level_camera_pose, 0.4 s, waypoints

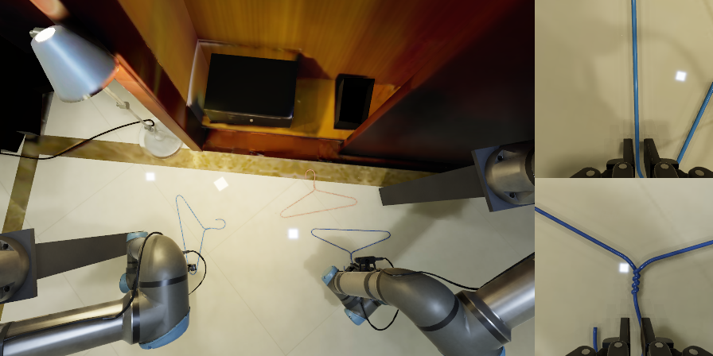R 430 1274 -232, -1 99 15, 100 0 8, 12. L -365 1276 -234, 0 100 0, 98 0 20, 12. Camera 1303, 1 99 15, 100 -1 0
R607818192499599515600500508012 L409819191500600500598500520012

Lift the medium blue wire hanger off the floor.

R608822192499599515600500508012 L408822191500600500598500520012
